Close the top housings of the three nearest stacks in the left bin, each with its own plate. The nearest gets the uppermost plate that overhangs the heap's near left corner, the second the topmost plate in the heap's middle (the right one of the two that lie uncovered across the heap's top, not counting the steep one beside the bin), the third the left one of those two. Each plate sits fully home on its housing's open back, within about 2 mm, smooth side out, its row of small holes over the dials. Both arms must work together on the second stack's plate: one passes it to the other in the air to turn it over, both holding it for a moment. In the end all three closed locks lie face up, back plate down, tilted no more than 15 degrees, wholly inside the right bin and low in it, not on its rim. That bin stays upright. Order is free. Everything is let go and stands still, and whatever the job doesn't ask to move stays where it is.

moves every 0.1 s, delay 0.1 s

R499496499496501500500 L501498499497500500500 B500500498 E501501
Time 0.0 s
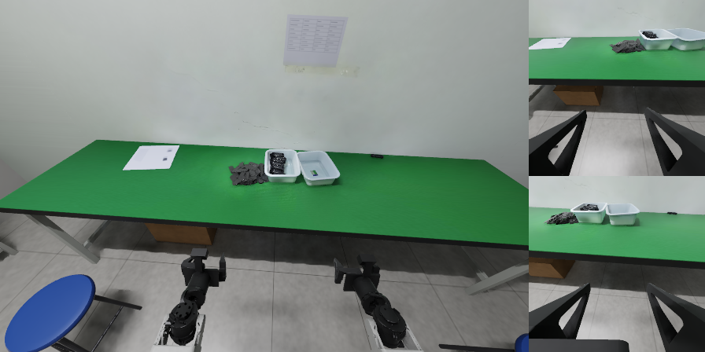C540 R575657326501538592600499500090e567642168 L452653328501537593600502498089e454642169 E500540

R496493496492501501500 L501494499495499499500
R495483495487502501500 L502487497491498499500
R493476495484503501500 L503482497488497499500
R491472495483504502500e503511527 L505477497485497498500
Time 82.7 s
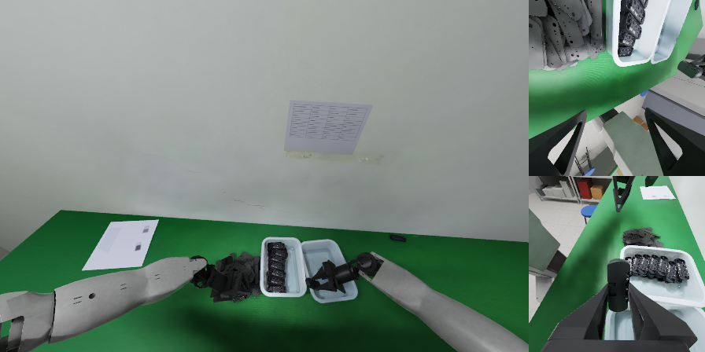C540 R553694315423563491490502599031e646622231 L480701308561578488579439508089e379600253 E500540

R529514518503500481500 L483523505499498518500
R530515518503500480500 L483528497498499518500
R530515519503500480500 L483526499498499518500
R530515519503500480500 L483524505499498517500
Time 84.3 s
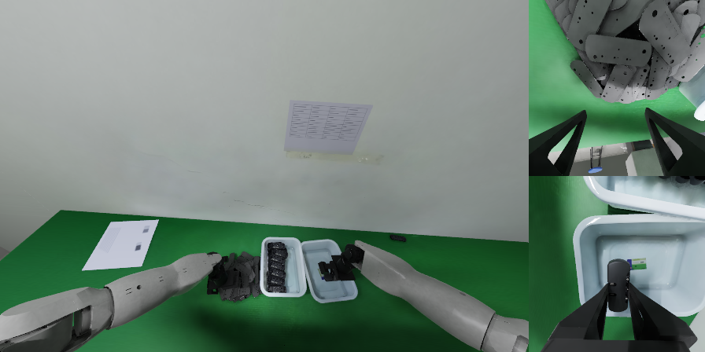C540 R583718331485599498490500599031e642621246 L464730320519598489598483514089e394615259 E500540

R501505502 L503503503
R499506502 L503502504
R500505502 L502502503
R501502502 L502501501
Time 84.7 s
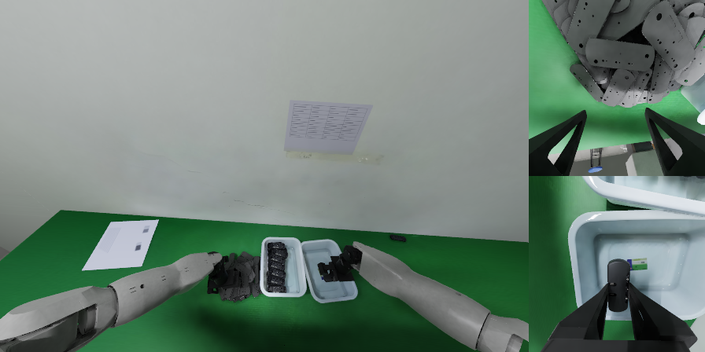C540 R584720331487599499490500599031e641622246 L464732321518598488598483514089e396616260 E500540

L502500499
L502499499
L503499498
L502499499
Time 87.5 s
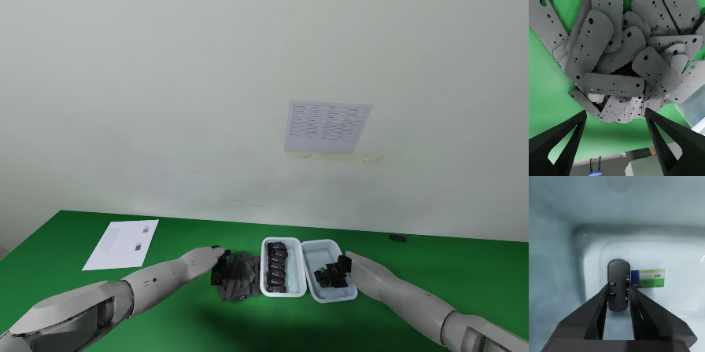C540 R584742332486599499487499599031e629630249 L465734330520597490597481513089e402619263 E500540

R500501498
hold
hold
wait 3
R500500499500500499516 L500500501
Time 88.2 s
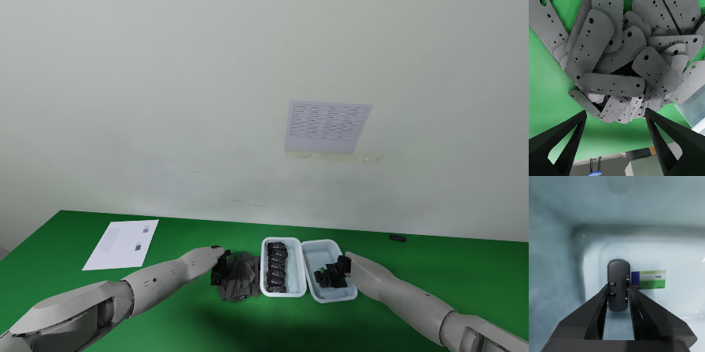C540 R584743332486599499487499599031e629630249 L465734330520597490597481513089e402619263 E500540

R500500499500500499516 L500501502501500500500
R499499500500500500512 L500502504
L500503506502500501500
R499488500 L500505509
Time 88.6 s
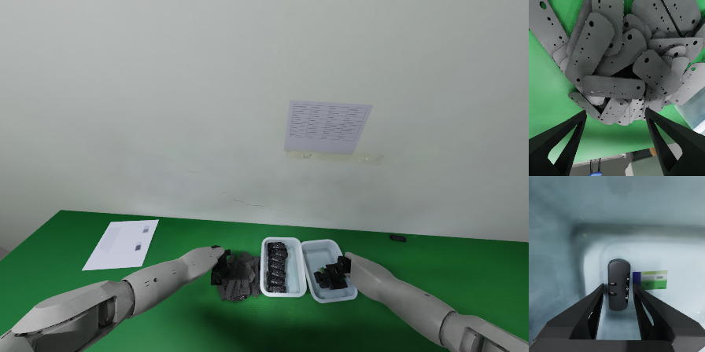C540 R584743332487599499487499599045e629630249 L465735331520597491597481513089e402620263 E500540

R500477500 L501505510502499500500
R500466500 L500503510
R506462500 L500501510
R508466501 L499500509
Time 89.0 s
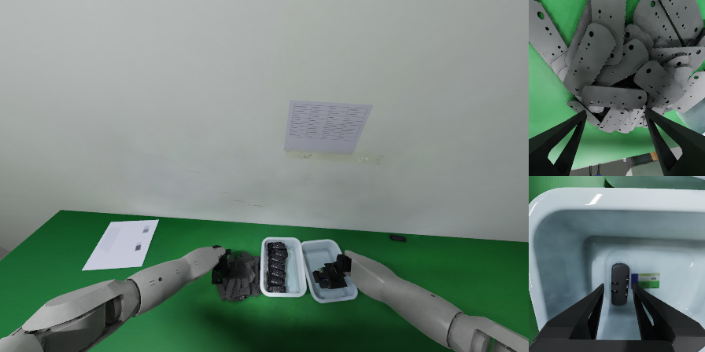C540 R581735331486599498485500599045e633628248 L465738333520598492597481514089e405621264 E500540

R506468501 L500499508
R503471500 L501498506
R501473501 L500498506
R503477503 L500498506
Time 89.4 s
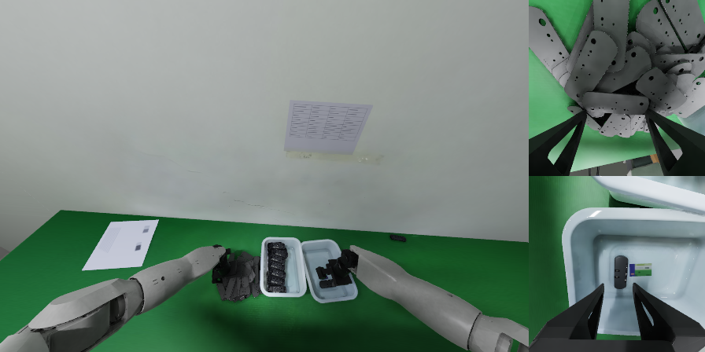C540 R582725330486599498485500599045e639623247 L464739334520598492597481514089e406621265 E500540

R503483502 L500498505
R503486502 L500497505
R502488501 L501497504
R502488501 L500498504
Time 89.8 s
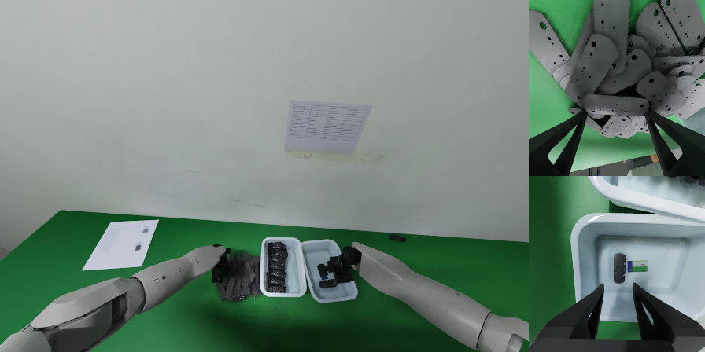C540 R583719330487599498485500599045e641621246 L464739335520598492597481514089e407622265 E500540

R502488501 L500498504
R502488501 L500498504
R502489501 L500498504
R502490502 L500498503e500495505
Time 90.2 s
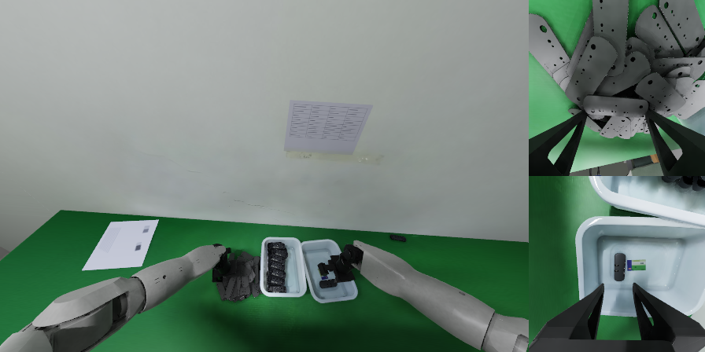C540 R583716330487599498485500599045e642620246 L464739335520598492597481513089e407621266 E500540

R503493502 L499498502e499495505
R502495501 L499498502
R502496501 L500498501
R502496501
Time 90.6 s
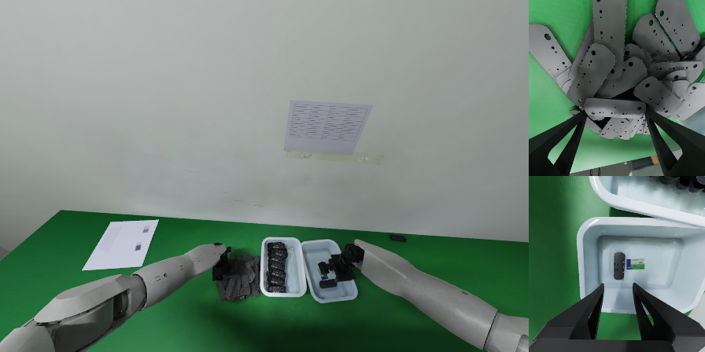C540 R583715330487599498485500599045e643619246 L464739337520598493597481513089e407621267 E500540

R502497501
R502497501
R501497501
R501497501
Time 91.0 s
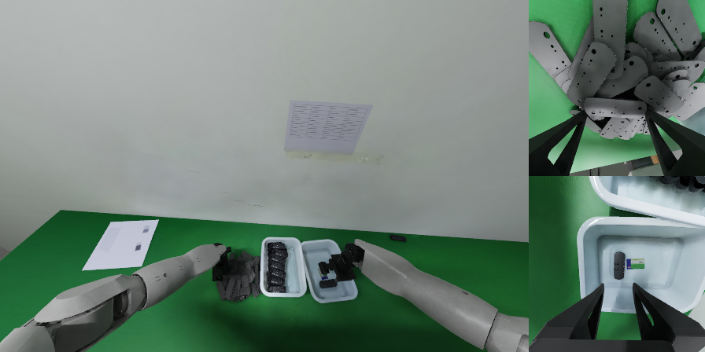C540 R583715331487599498485500599045e643619246 L464739336520598492597481513089e407621267 E500540

R500498500
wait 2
L500499500500500500494
L500499500500500501494
L500499500500500501488
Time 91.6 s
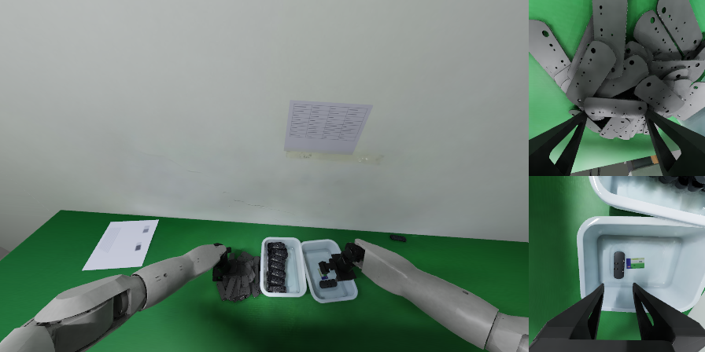C540 R583714331487599498486500599045e643619246 L464739336520598492597481513086e407621267 E500540

L500499501500500500488
L500498501500501500489
L500498500500501500494
L500498500500500500494
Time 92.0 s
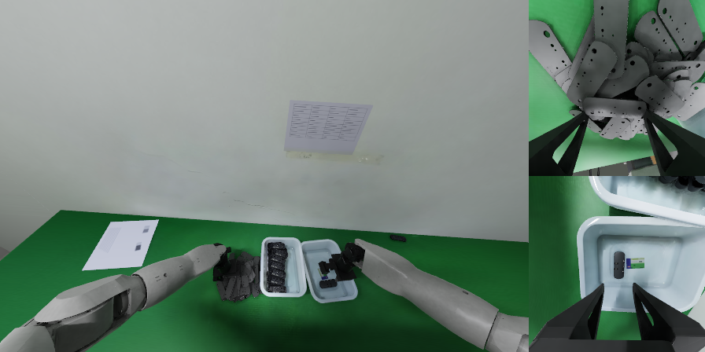C540 R583714331487599498486500599045e643619246 L464739336520598492597481513083e407621267 E500540

L501499500500500500494
L500499500500500500504
L501499500500500500514
L500499500500500500508
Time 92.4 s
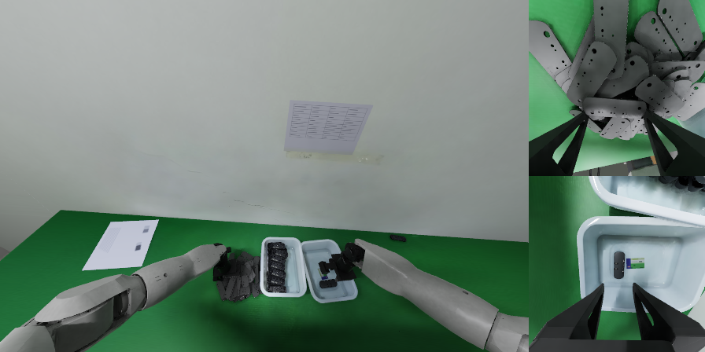C540 R583714331487599498486500599045e643619246 L464739336520598492597482513083e407620267 E500540

L501499500500500500506
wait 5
L499498500
L499497502501501501500
L498497503
L498496504502501501500
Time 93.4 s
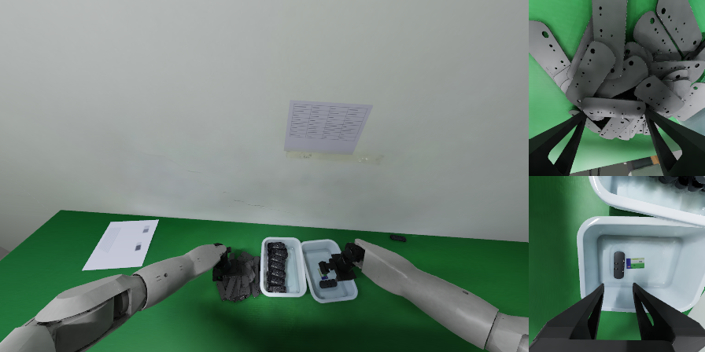C540 R583714331487599498486500599045e643619246 L464739336519598492597482513089e407621267 E500540

L498497503
L499497502
L499498501
L499498501
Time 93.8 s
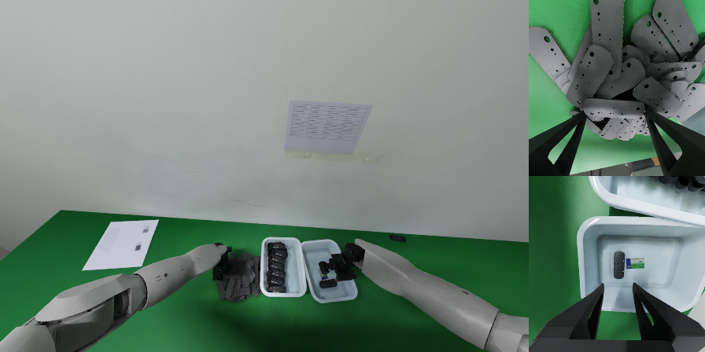C540 R583714331487599498486500599045e643619246 L465739337519598494598482512089e407620267 E500540

L499498501
L499498501
L499498501
L500498501
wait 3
L500499500500500500494
L500499500500500500494
L500499500500500500488
L499499500500500501488
L499499500500500501488
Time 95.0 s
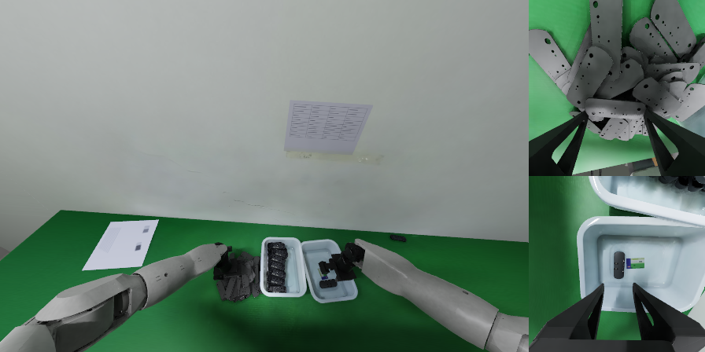C540 R583714331487599498486500599045e643619246 L465738337519598494598482512084e407620267 E500540

L499498500500500500494
L500498500500500500494
L500499500500500500494
L500499500500500500504
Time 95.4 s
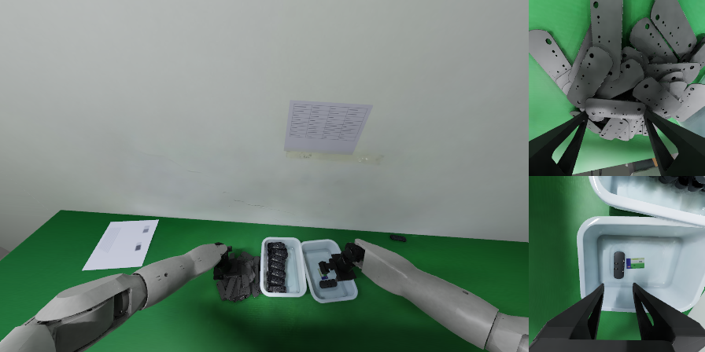C540 R583714331487599498486500599045e643619246 L465738337518598494598482512084e407620267 E500540

hold
L499494500
L498490501
L497482501
L494476502
L497474503502504499500
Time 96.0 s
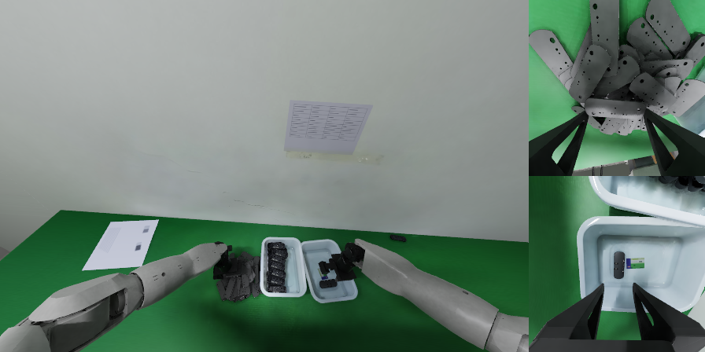C540 R583714331487599498486500599045e643619246 L465735337518598494598483511084e405619267 E500540

L499476504503509498500
L504482502504514497500
L509486501505517497500
L511488500506519497500
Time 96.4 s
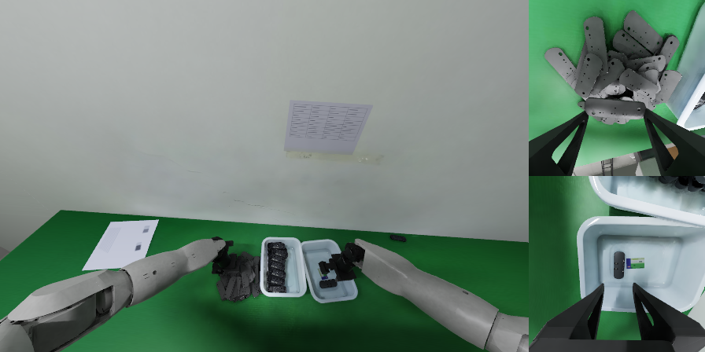C540 R583714331487599498486500599045e643619246 L466727339520598496598480497084e400614268 E500540

L512488500506519497500
L511487502506518497500e495483511
L509487502506518497500e496483511
L510486506507519498500
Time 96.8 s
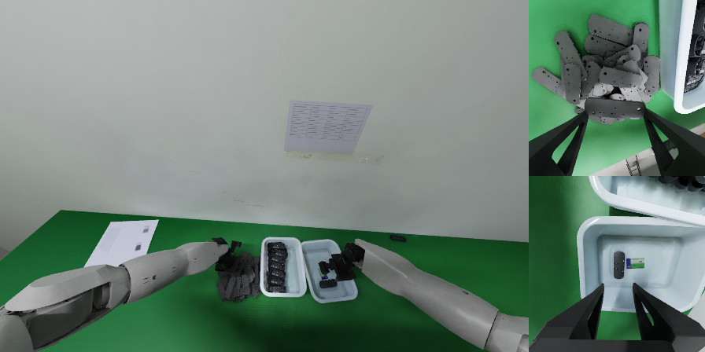C540 R583714331487599498486500599045e643619246 L471724337524597497592476469084e399611270 E500540

L511485508508518498500
L512487505508518498500
L514489502508518498500
L512491503508518498500e500498500
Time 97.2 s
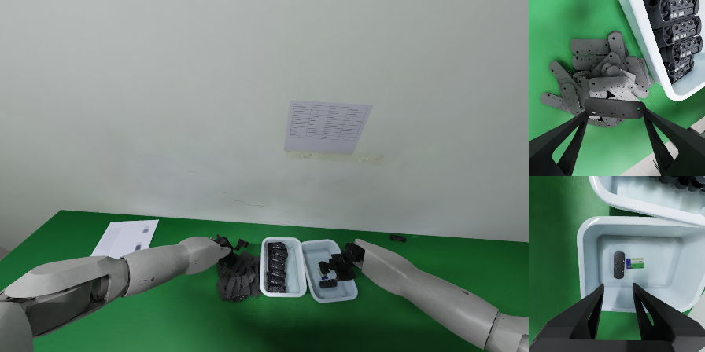C540 R583714331487599498486500599045e643619246 L475720338527596501580479444084e398606274 E500540

L513490504508518498500e500501498
L513490503508518498500
L512496494506518499500
L512495498507518500500e501501500
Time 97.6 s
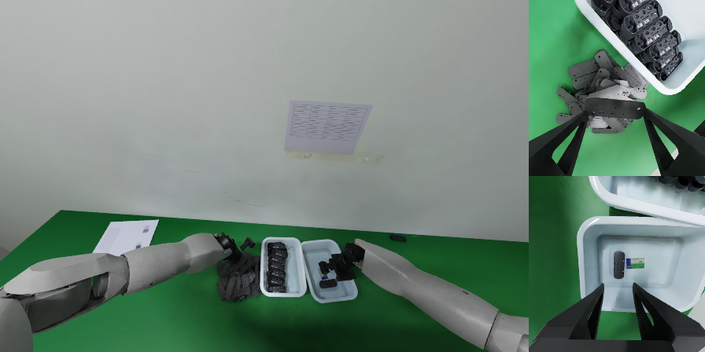C540 R583714331487599498486500599045e643619246 L480717340530595505562484423084e398605275 E500540

L514490505508518499500e503504498
L516491505508518499500
L514499494505519501500
L515498497506519502500e507504502
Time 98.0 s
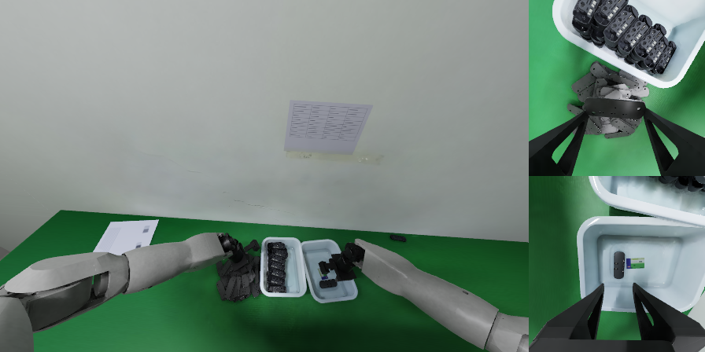C540 R583714331487599498486500599045e643619246 L483715341531595507540494409084e398605275 E500540

L519494502507519502500e508508500
L519493505508518501500
L516502492504519502500
L516498497505519502500e509505503
